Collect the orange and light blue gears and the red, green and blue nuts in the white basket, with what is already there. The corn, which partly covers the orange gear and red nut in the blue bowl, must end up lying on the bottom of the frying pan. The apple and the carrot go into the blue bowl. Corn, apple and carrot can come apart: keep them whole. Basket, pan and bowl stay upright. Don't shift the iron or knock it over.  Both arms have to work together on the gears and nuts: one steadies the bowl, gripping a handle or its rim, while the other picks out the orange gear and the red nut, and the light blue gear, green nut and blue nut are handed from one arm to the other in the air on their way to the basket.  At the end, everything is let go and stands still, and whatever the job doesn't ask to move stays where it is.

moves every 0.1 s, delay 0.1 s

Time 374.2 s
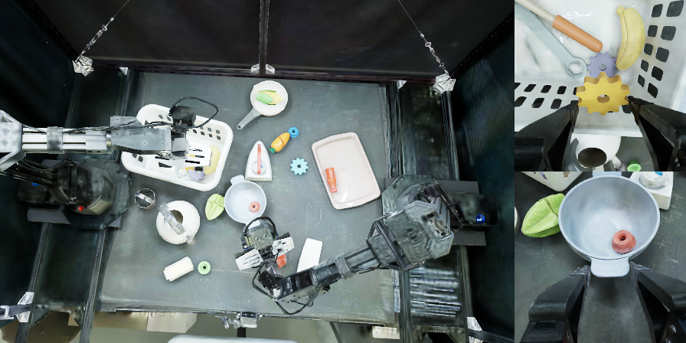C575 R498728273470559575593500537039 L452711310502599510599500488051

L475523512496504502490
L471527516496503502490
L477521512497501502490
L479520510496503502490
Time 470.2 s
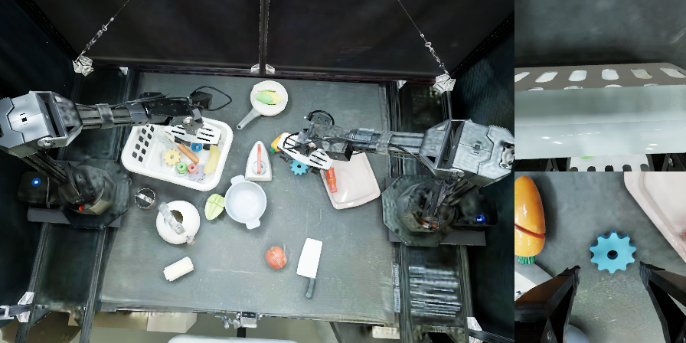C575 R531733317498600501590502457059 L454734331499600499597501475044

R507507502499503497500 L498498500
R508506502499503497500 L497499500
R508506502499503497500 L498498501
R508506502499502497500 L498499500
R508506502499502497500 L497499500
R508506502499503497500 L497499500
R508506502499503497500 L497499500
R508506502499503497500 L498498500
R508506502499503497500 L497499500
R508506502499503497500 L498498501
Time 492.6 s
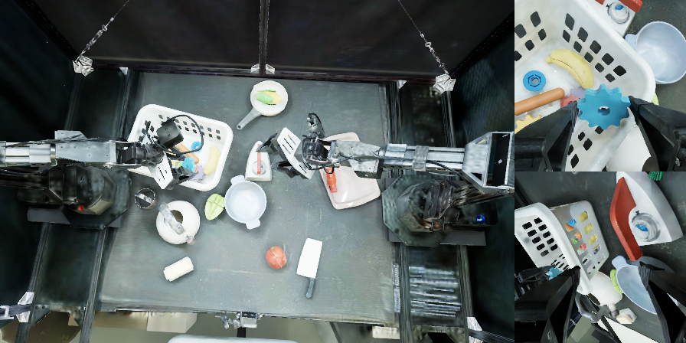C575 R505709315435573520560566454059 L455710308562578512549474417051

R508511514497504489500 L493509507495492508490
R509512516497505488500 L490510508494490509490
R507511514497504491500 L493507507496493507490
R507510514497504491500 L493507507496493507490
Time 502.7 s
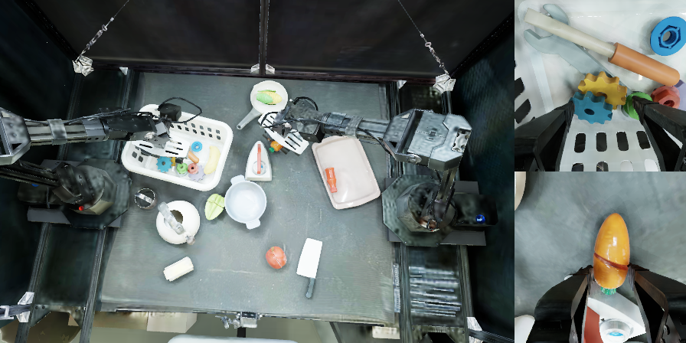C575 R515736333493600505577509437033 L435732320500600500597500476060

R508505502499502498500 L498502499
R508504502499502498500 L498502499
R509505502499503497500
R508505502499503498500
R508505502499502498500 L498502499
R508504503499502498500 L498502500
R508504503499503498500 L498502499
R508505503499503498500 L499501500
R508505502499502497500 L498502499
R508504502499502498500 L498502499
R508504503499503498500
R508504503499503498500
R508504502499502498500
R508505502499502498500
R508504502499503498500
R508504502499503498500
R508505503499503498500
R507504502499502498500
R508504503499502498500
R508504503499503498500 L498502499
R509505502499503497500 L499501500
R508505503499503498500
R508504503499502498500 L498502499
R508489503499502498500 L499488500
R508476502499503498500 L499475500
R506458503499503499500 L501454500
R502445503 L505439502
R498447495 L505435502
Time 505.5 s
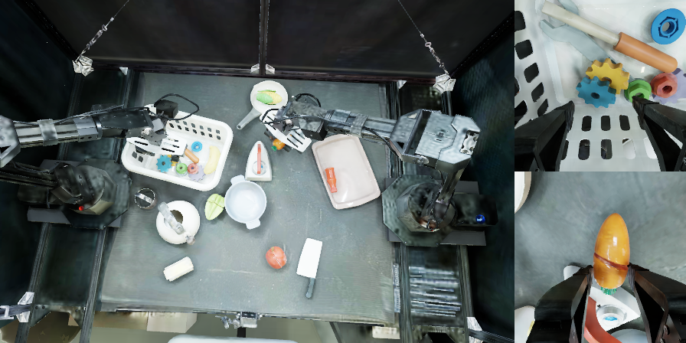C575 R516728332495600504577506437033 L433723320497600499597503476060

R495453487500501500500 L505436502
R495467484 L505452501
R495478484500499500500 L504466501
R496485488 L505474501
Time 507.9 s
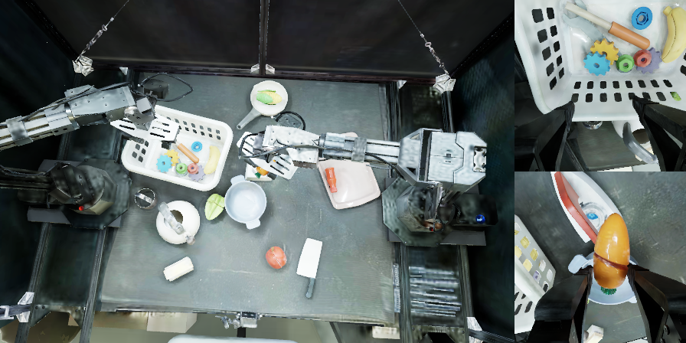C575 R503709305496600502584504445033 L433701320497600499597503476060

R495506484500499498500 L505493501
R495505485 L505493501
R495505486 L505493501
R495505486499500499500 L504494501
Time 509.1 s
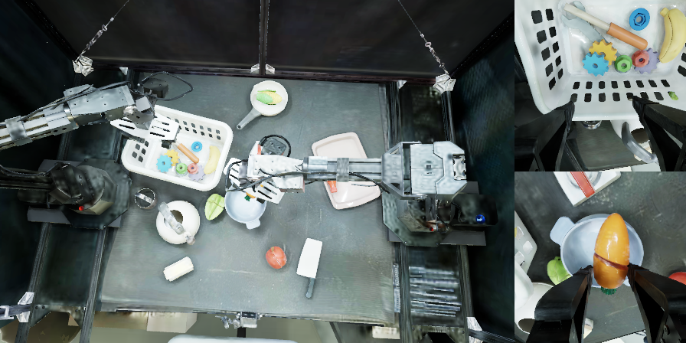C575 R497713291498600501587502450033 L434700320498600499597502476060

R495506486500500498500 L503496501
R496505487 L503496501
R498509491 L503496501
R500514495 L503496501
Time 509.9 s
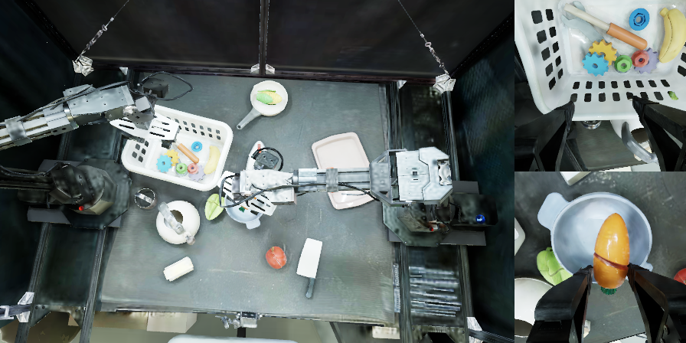C575 R493719285498600500587502451033 L434700320498600499597502476060

R505520499500503497500 L503496501
R505520499500502497500 L503497501
R506521499500502497500 L503497501
R506522500 L502496500
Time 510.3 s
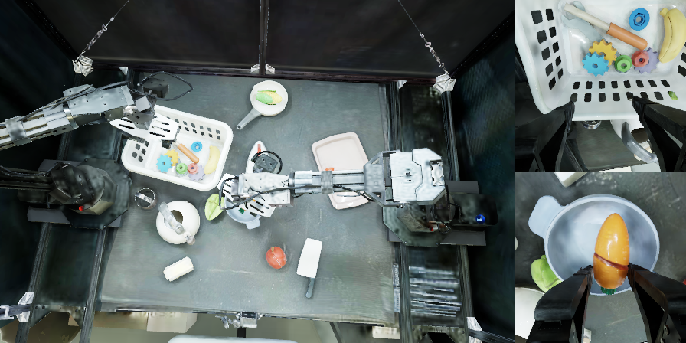C575 R493725285498600500587502450033 L434700320498600499597502476060

R506522500 L502497500
R506521501 L502497500
R506520500 L502497501
R506514500 L502497501
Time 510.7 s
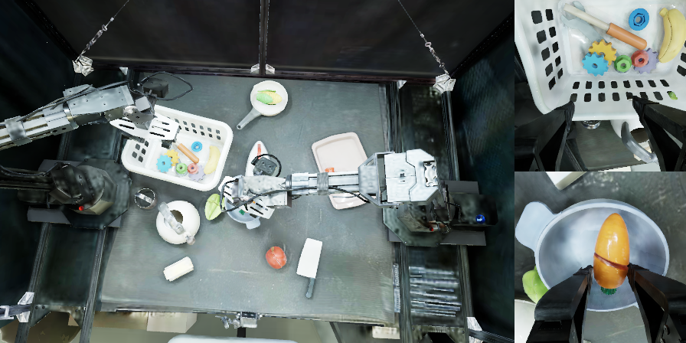C575 R493731285498600500587501450033 L434700320498600499597502476060

R506509500 L502497500
R506505500500502498514 L502497500
R506505500500502498508 L502497501
R506505500 L502497500
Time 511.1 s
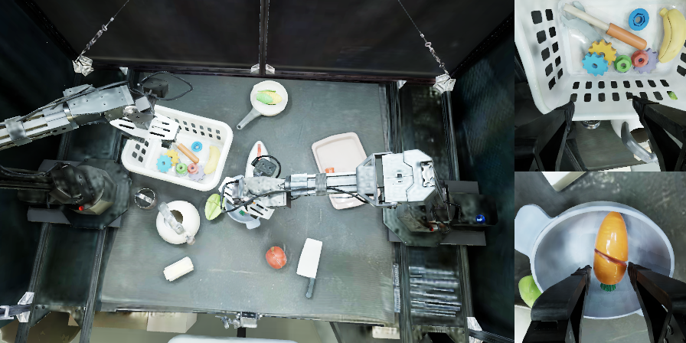C575 R493733285498600500586502450040 L434700320498600499597502476060

R506503501 L502497501
R506503500 L502497501
R506504500 L502497501
R506504500 L502497500
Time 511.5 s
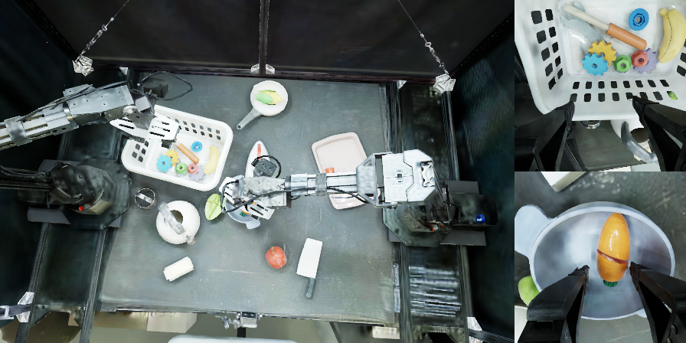C575 R493733285498600500586502450041 L434700320498600499597502476060

R506498500 L502497500
R506492500 L502498500
R505486500 L501498500
R503480499 L501498500
R501476499 L501498500
R500475499 L501499500
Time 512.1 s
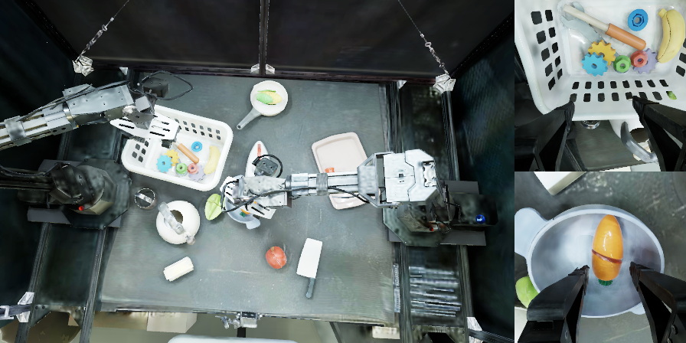C575 R494730285501600500586499450041 L434699320498600499597501476060

R500475499 L501498500
R500474500 L501498500
R500479500 L501498500
R502481497500498501500 L501498500
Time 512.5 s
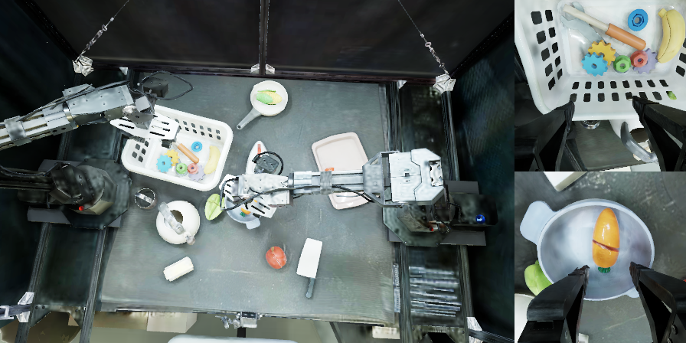C575 R494725285501600500586499450041 L434699320498600499597501476060

R504481493500495501500 L502498500
R506479491500493501500 L501498500
R507479490500492500500
R505484493500495500500
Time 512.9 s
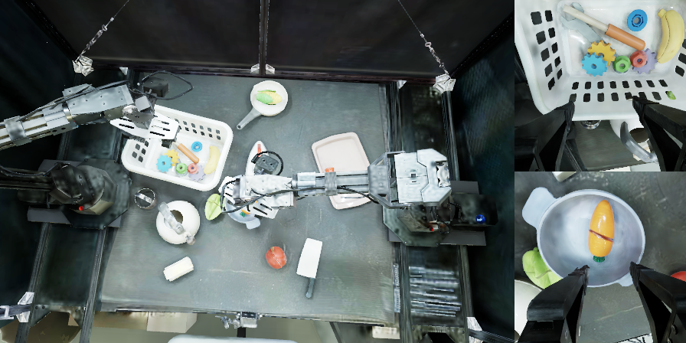C575 R495720282501600500590500456041 L434699321499600499597501476060

R506486492500495500500
R506484491500493501500
R508483489500491501500
R510484488500490500500
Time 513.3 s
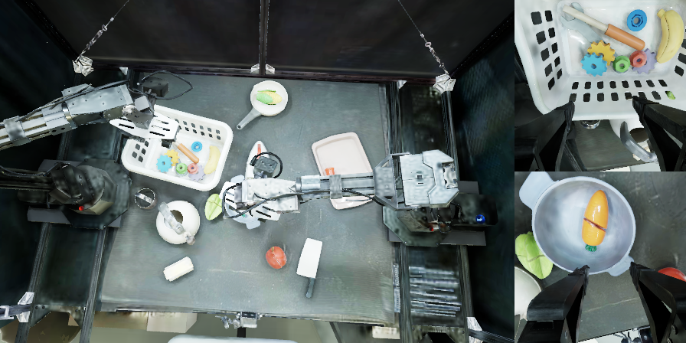C575 R496716279500600500594500465041 L434699321499600500597501476060

R510489492500493499500
R511490491500493499500
R511490490500492499500
R512489488500491499500
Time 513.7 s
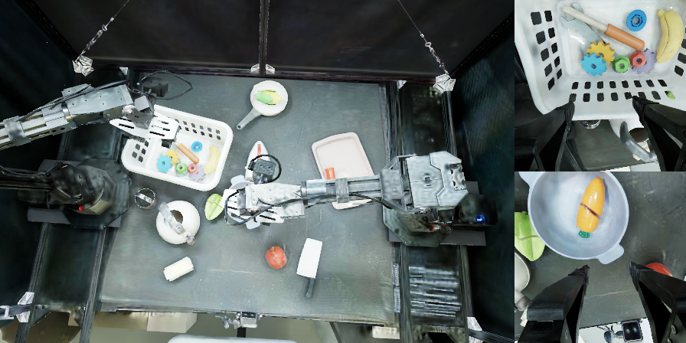C575 R498713276500600500597500476041 L434699320499600500597501476060

R513489487500491499500
R511492491500493499500
R512494490500493499500
R512495489500492500500
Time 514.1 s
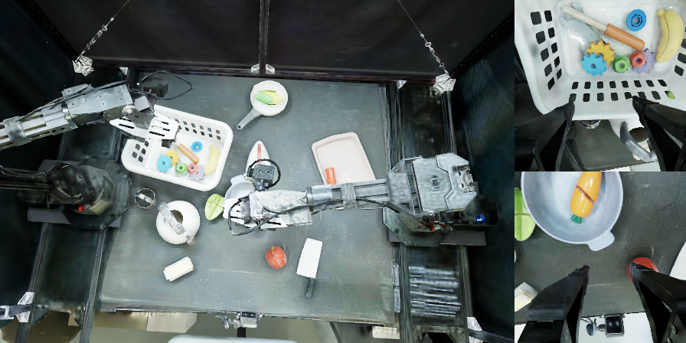C575 R500711272500600500599500488041 L434699320499600500597501476060

R513495487500491500500
R514496486500490499500
R511496490500493499500
R511499490500494499500
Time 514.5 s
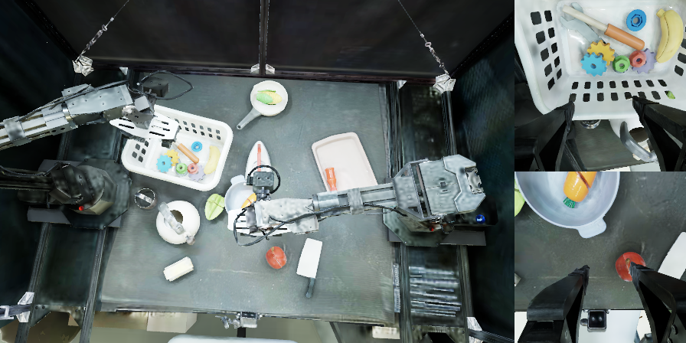C575 R503710267500600500600500500041 L434699320499600500597501476060

R512500490500493499500
R513502487500491499500
R513502486500490500500
R511501490500493500500
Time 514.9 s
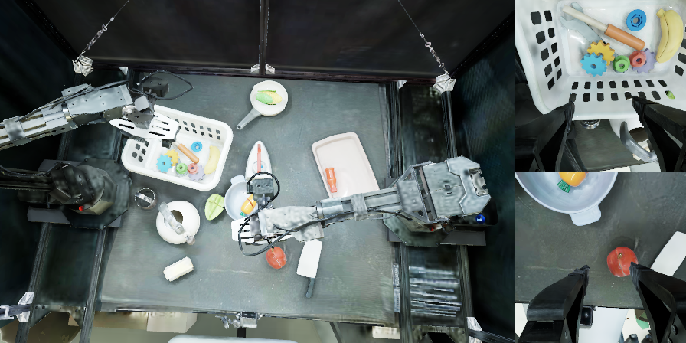C575 R506711263500600500599500511041 L434699320499600500597501476060

R510502491500493499519
R511504491500492499519
R512505488500491499511
R512506487500490499500
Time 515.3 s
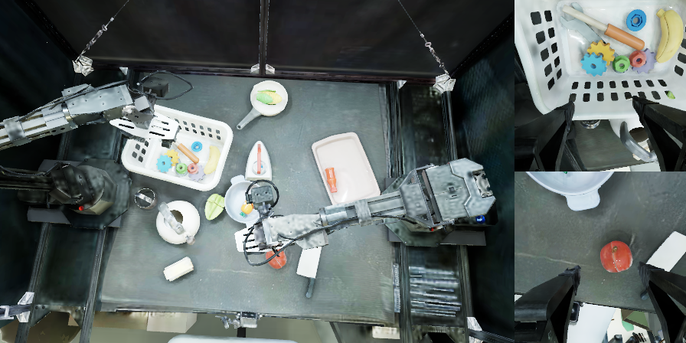C575 R508712259500600500597500522059 L434699320499600500597501476060

R512505488500489499500
R511504489500490500500
R509502493500495500500
R508502494500494500500
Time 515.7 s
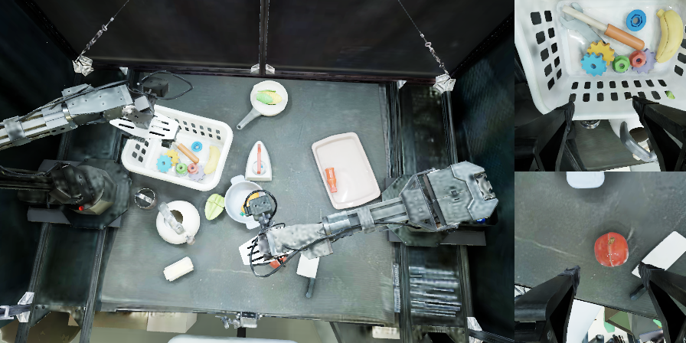C575 R510714255500600500594500535059 L434699320499600500597501476060

R508504495500491499500
R509504494500489499500
R509504494500491499500
R507505496500495500500
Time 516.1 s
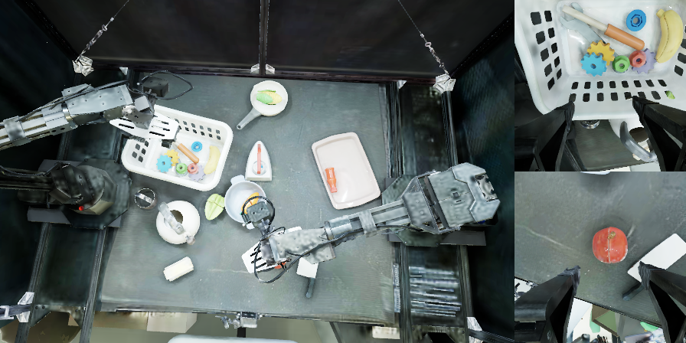C575 R511716253500600500589500547059 L434699320499600500597501476060

R506506498500498499500
R505506499500499499500
R505506500
R506508500501499499500
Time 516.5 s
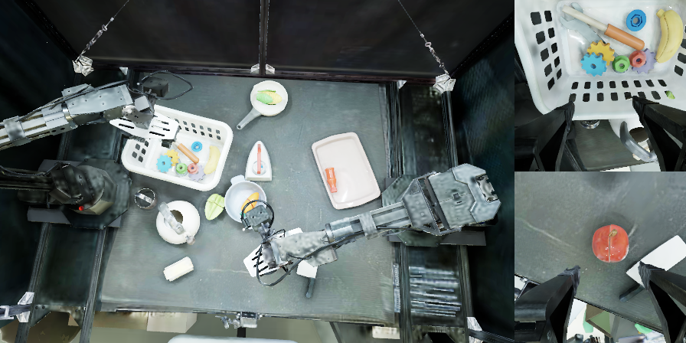C575 R512717252499600500586501550059 L434699320499600500597501476060

R506508500
R506508500
R506509500
R505508501
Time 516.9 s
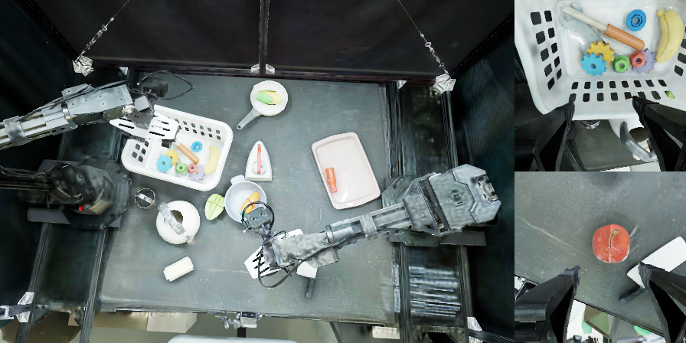C575 R512719251498600500586502552059 L434699320499600500597501476060

R505508501
R505509502
R505510502
R505511502
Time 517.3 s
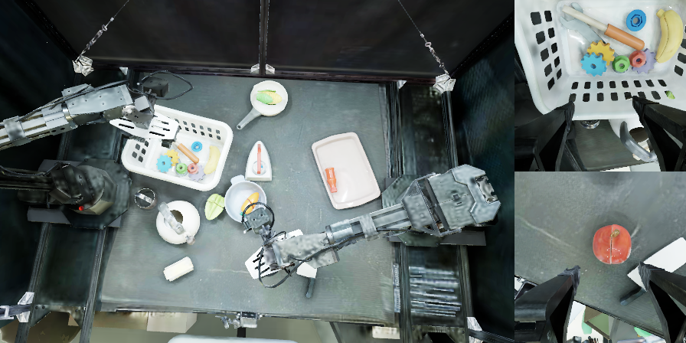C575 R512720251498600500586502552059 L434699320499600500597501476060

R505511502
R505511502
R505509502
R505507502
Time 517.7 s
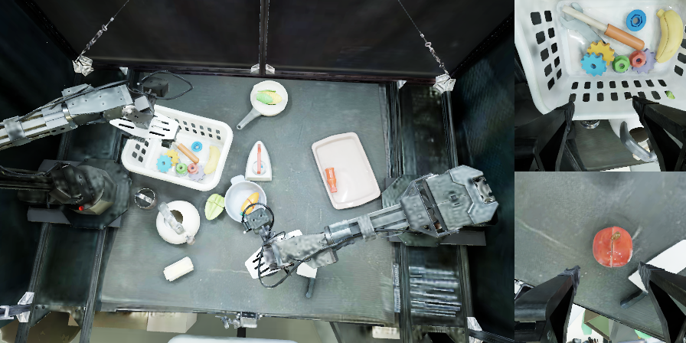C575 R512722251498600500586502552059 L434699320499600500597501476060

R505505502
R506506502
R505505502
R506505502
R505505502
R506505502
R505505502
R506506502501500497500
R505506502
R505505502
R504504502
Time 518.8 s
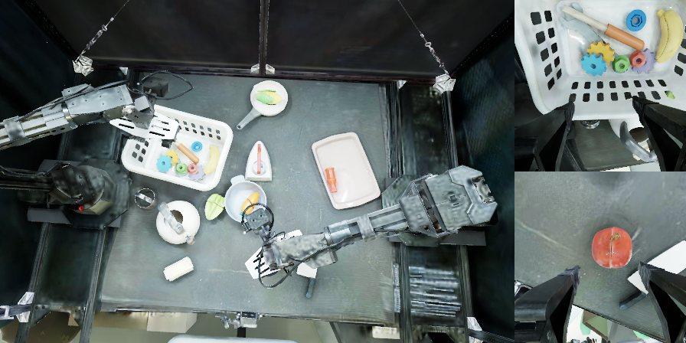C575 R512722251498600500585502552059 L434699320499600500597501476060

R504504502
R504504502
R504504502
R504504501
R504504502
R503503501
R504504502
R503503501
R504503502
R503503501
R503503501
R503503501
R503503501
R504508501
R504511501
R504513501500502499500
R504512500
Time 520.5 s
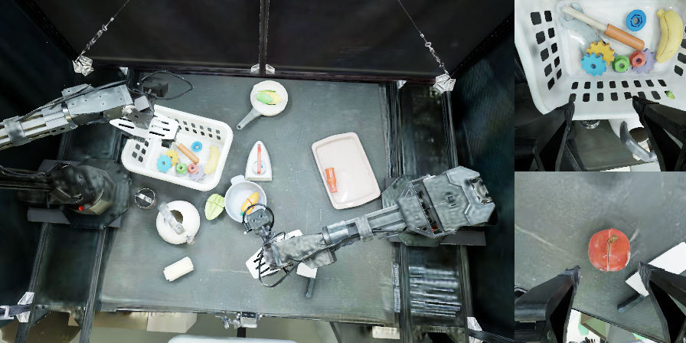C575 R513724251500600500585500552059 L434699320499600500597501476060

R503511500
R502510500
R503509500
R503508500
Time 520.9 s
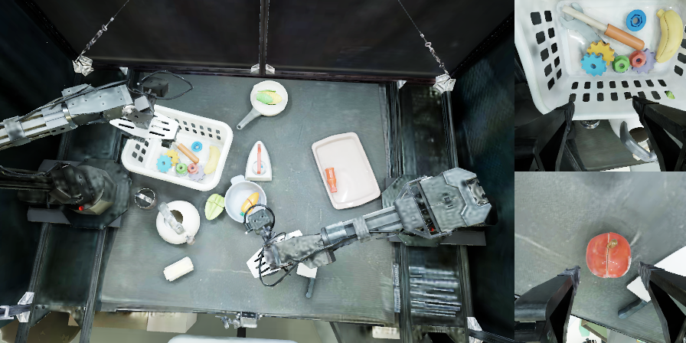C575 R514728251500600500586500552059 L434699320499600500597501476060

R503507499
R503507500
R502507499
R502507500
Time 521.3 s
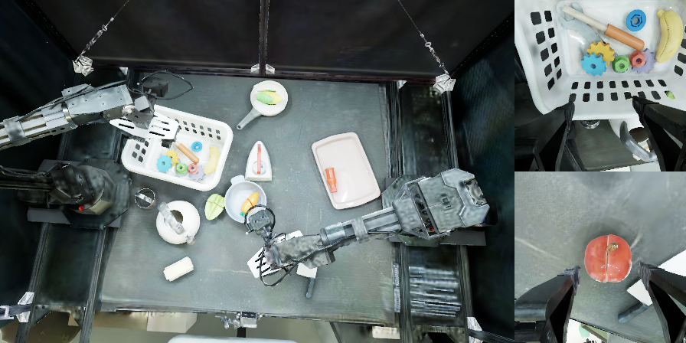C575 R514730251500600500586500552059 L434699320499600500597501476060

R502507500
R502507500
R502507500
R502507500
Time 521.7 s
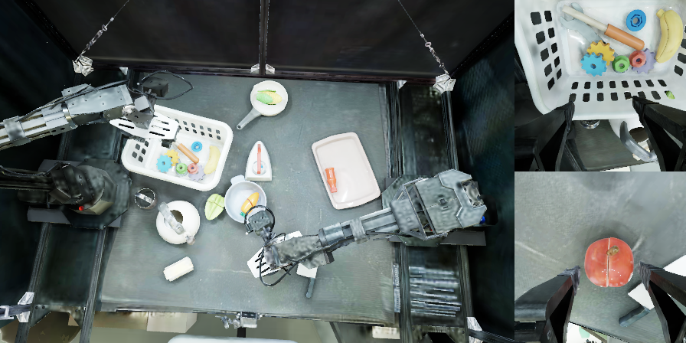C575 R514732251500600500586500552059 L434699320499600500597501476060

R502505500
R502505500
R502506500
R503507500
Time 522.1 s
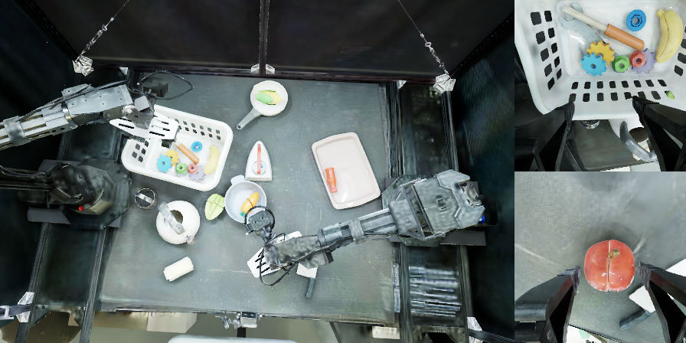C575 R514733251500600500586500552059 L434699320499600500597501476060

R502505500
R502504500
R502503500500501500494
R502502500500501500494
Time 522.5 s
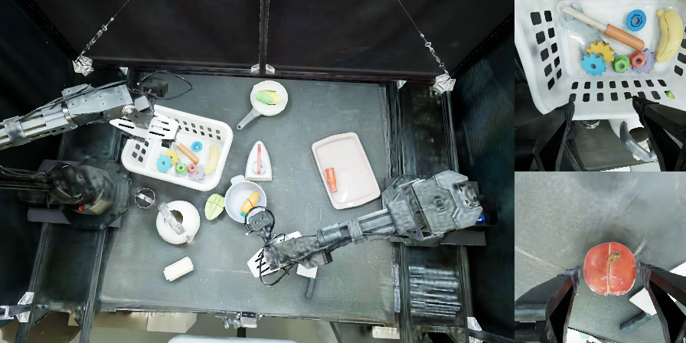C575 R514734251500600500586500551058 L434699320499600500597501476060

R502502500500501500488
R502501500500501500488
R503501500500501499488
R503501500500501499488
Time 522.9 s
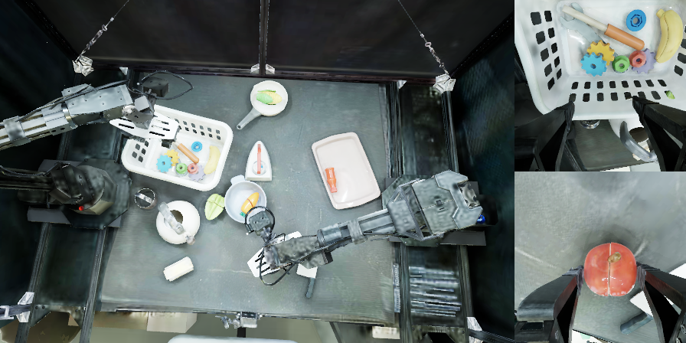C575 R514734251500600500586500551051 L434699320499600500597501476060

R503501500500501499494
R502501500500501500494
R502501501500501500494
R503501500500501499504
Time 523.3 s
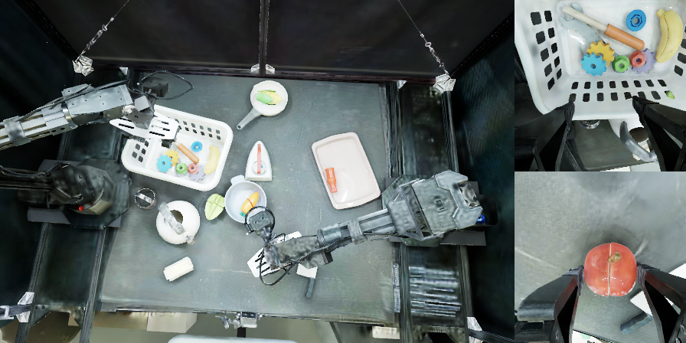C575 R514734251500600500586500551051 L434699320499600500597501476060

R503501500
R503501501
R502501501
R502501501
R502501501
R502501500
R502501501
R502501501
R502501500
R502501501
R502501501
R502501501
R502501500
R502501500
hold
R502501501
R502501500
R502501501
R502501501
R502501501
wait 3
R501487500
R501474500
R496463504
R488456507500500503500
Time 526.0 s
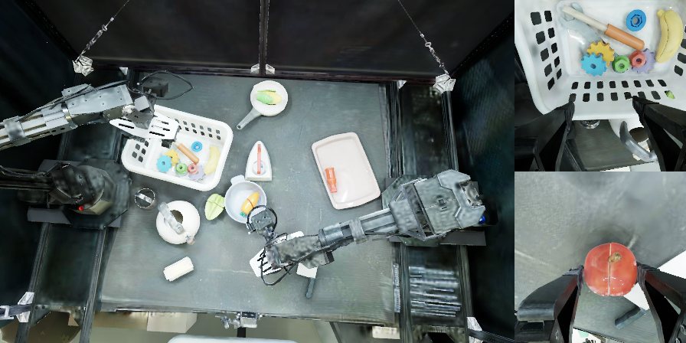C575 R516732251504600501586497550051 L434699320499600500597501476060

R476453522499499504500
R466451537499498504500
R462452545499497504500
R463454545500496504500
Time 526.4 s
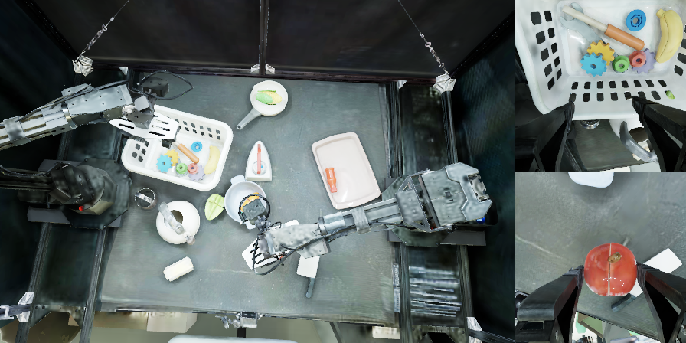C575 R511718259503600500585497553051 L434699320499600500597501476060

R472467532500495503500
R480480522500494502500
R485486516500494502500
R488489511500496502500
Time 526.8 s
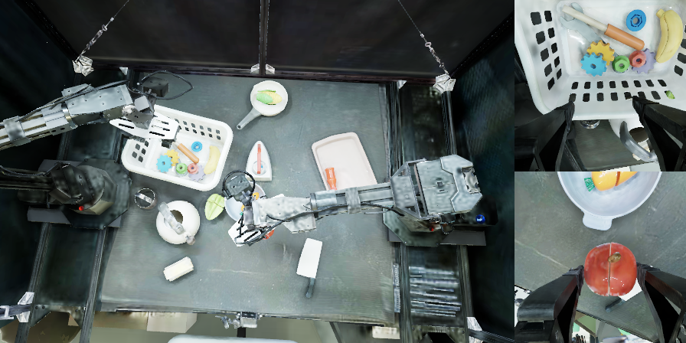C575 R503709269502600500581498559051 L434699320499600500597501476060

R487492513500496502500
R485492515500495502500
R485493516500495503500
R485495517500494503500
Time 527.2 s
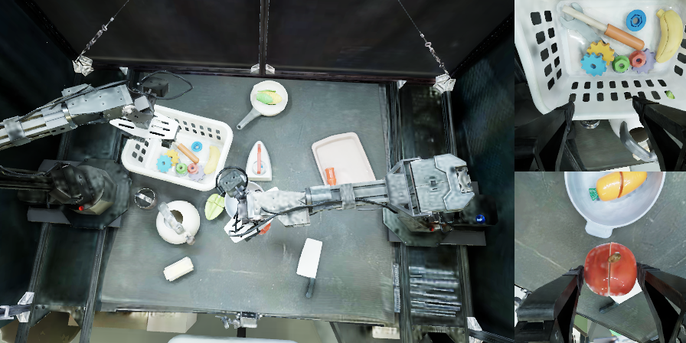C575 R501708273503600500577498564051 L434699320499600500597501476060

R485496517500494503500
R485497517500494502500
R485500516500494502500
R485502516500494502500
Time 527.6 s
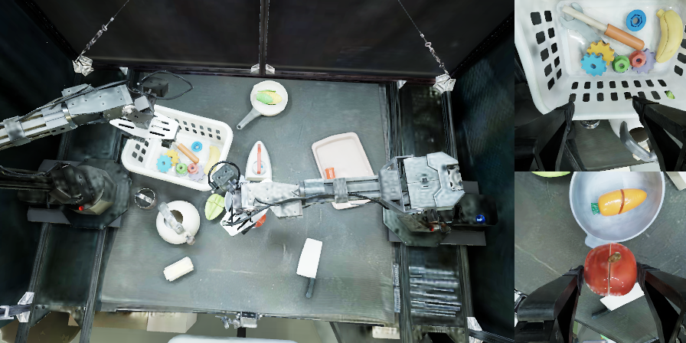C575 R498709277503600500571498570051 L434699320499600500597501476060

R486503516500494503500
R486501515500495503500
R486502514500494503500
R486504514500494503500
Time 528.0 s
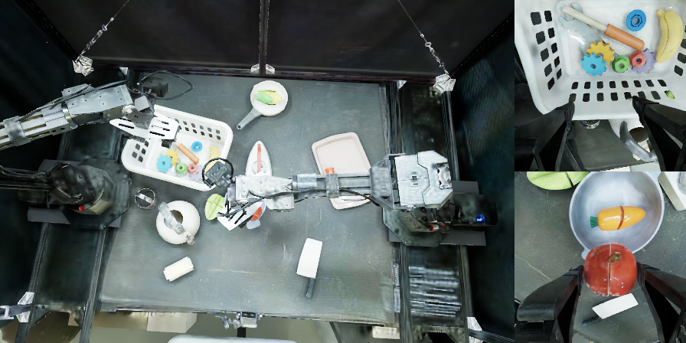C575 R495712281503600500565498576051 L434699320499600500597501476060

R486505514500494503500
R486504515500494503500
R485504516500494503500
R485504516500494503500
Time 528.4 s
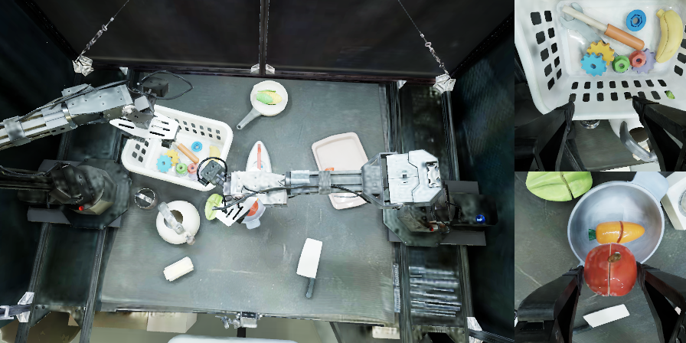C575 R493716285503600500559498581051 L434699320499600500597501476060

R486503515500494503500
R487504514500494503500
R487505514500494503500
R488501510500496504500
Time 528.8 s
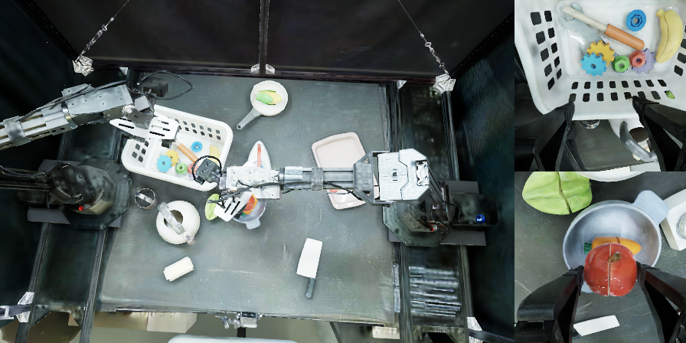C575 R491719288503600500552498585051 L434699320499600500597501476060

R490503509500498504500
R490505507500499504500
R493504507
R495506507
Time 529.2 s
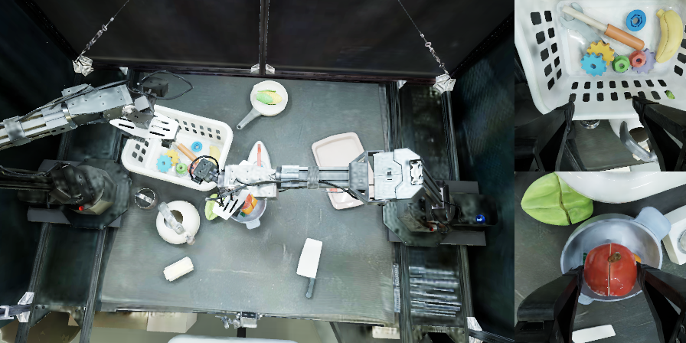C575 R489722290502600500549499587051 L434699320499600500597501476060

R496510506
R496512505
R497510505
R497508505
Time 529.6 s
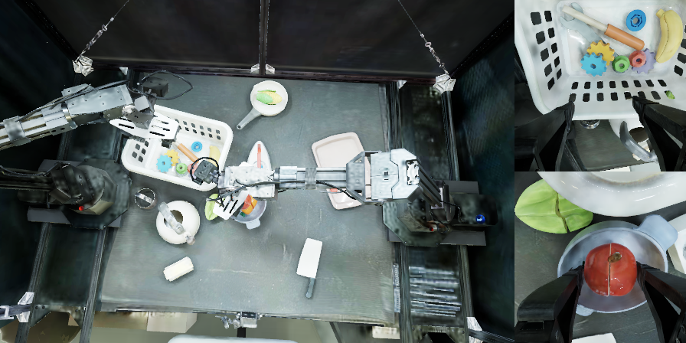C575 R488726290501600500549499587051 L434699320499600500597501476060

R498505505
R499504505
R499503504500500500514
R499502504500500500509
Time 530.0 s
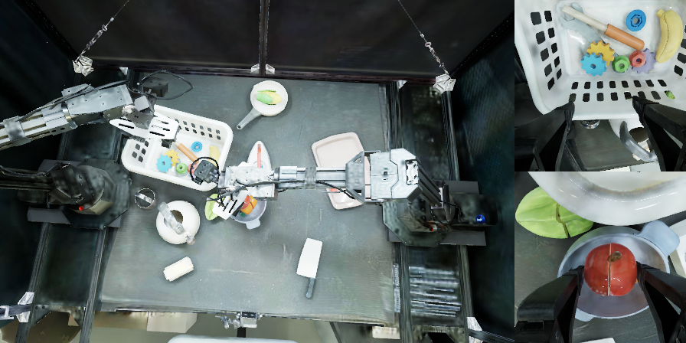C575 R487728291500600500550500587052 L434699320499600500597501476060

R499501504500500500506
R498498504
R497496504
R498497503
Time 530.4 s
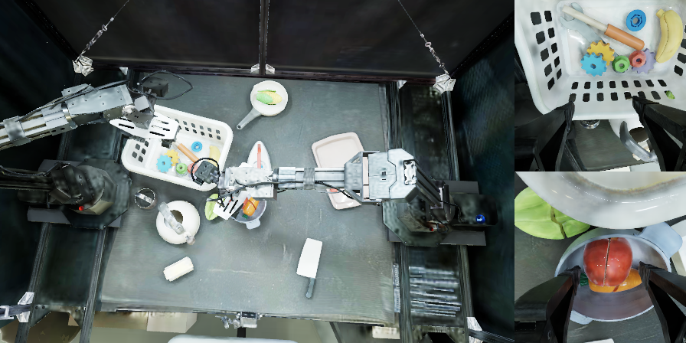C575 R488729291501600500550499587059 L434699320499600500597501476060

R497484504
R497470504
R497459503
R496451502501500504500
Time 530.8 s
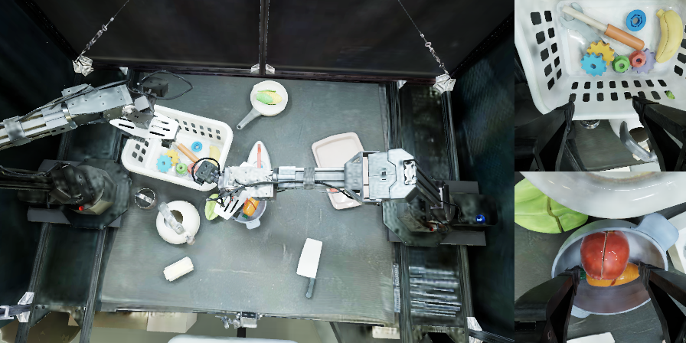C575 R490727290505600500550498587059 L434699320499600500597501476060

R511446496501500505500
R526445491500500505500
R539446485500500505500
R545450480500499504500
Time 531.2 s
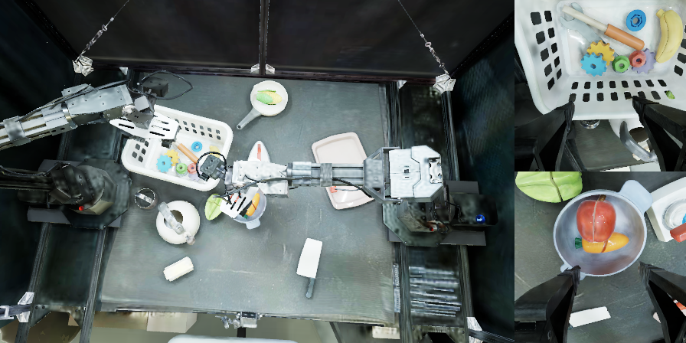C575 R496712289503600500550498586059 L434699320499600500597501476060

R545453480500499503500
R543456482
R531468487
R519479492
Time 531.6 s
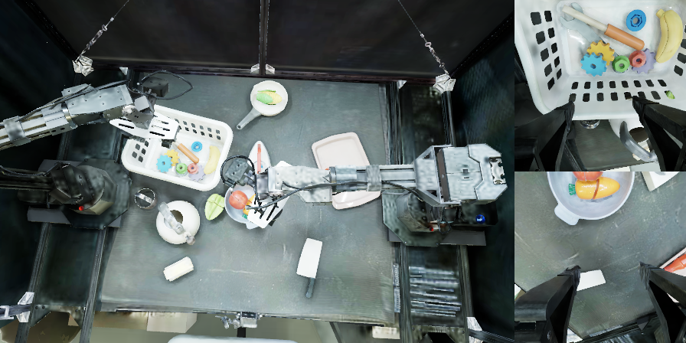C575 R512698282502600500550499587059 L434699320499600500597501476060

R510488495
R507492496
R504494497
R503495497
